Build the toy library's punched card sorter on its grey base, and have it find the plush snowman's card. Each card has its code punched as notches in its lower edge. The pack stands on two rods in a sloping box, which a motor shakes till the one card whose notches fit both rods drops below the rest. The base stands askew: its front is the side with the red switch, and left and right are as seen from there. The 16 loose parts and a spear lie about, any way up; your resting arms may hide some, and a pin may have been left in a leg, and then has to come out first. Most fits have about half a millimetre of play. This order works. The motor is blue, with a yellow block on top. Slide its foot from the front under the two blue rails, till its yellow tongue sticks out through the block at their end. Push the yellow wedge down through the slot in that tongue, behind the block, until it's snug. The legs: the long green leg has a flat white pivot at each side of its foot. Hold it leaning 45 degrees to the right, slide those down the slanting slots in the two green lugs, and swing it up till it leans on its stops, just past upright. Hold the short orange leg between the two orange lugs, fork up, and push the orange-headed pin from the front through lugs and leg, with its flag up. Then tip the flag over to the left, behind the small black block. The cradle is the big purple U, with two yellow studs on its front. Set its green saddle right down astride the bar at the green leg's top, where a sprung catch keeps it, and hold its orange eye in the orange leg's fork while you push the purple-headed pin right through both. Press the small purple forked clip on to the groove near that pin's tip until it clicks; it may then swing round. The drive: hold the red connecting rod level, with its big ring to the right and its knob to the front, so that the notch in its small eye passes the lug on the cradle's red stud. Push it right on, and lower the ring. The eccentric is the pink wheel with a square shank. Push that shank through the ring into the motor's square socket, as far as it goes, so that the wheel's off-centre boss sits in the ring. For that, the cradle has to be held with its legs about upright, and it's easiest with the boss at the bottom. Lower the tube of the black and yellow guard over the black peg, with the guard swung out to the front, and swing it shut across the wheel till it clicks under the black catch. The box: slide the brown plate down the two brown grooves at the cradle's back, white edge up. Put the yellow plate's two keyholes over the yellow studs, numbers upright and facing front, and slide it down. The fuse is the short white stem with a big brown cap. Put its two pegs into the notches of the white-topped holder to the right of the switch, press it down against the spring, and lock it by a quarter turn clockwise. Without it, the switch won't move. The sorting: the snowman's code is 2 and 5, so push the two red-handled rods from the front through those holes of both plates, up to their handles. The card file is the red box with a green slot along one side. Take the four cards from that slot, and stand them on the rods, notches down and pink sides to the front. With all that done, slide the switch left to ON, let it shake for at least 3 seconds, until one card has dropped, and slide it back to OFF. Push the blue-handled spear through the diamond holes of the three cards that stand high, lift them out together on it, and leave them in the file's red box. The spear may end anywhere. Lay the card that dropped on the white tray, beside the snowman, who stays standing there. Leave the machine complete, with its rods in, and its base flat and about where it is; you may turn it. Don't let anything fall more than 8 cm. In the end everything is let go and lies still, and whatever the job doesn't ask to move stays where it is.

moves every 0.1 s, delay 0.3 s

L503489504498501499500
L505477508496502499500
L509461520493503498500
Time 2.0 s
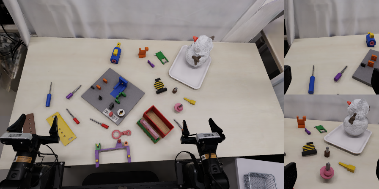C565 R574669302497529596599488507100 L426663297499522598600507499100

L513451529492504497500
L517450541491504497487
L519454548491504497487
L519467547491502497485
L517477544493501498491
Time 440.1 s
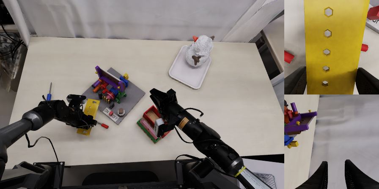C565 R521643315435525572483403518021 L462698302528596507593475472061

R477531485507480484505 L528479510515521494490
R477535485505479484500 L527479509515521493490
R478538486504479484500 L527479509516521493490
R485528490502486489500 L519483508512513495490
R488526491501488491500 L517483507511511496490
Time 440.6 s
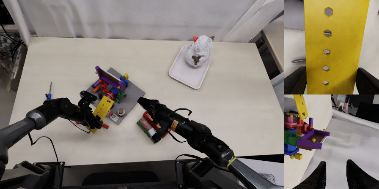C565 R511656310424535555457410498025 L473692304540591511574474438061

R489526492500489492500 L515483507510510496490
R489527492500488492500 L516483507511511495490
R491521493499491494500 L513485506509508496490
R493518494499492495500 L512486505508507496490
R495517495499494496500 L511486505508506497490
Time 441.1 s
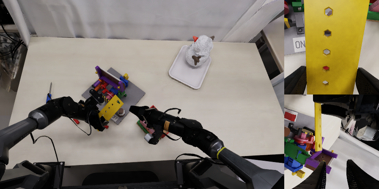C565 R506666306420543542449415487025 L479689306547587513560479423061

R495515495499494496500 L511486505508507497490
R497514496499495496500 L510486505508506497490
R497512496499496497500 L509487505507504497490
R498509498500497497500 L509487505507504497490
R499506499 L509487505507505496490
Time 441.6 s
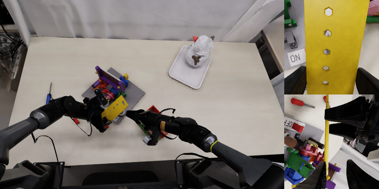C565 R504670304419546535446417484025 L483687306550586513552482417061

R500505499 L509486505507505496490
R500504499 L507488505506503497490
R499504499 L504490504504500498490
R500504499 L503491504503499498490
R500504500 L502491504503499498490
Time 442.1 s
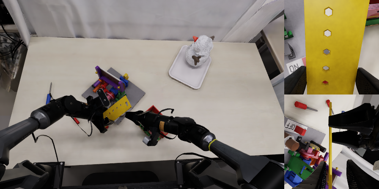C565 R504672304419547534445418482025 L485685306553583514546486412061

R500502500 L502491504503499499490
L502492504503499499490
L501493504
L500496503
L500498501
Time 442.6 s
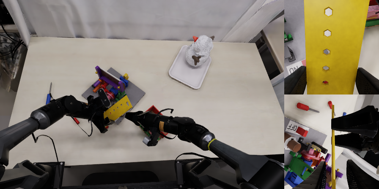C565 R504672303419548533445419482025 L486684306554583515545487412061

hold
hold
hold
hold
R495503501
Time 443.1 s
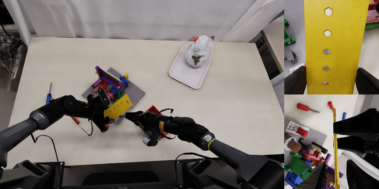C565 R504673303419548533445419483025 L486683307554582517546488412061

R490505502499501500500
R485506504499502500500
R484505506
R486503505
R488502505500502501500
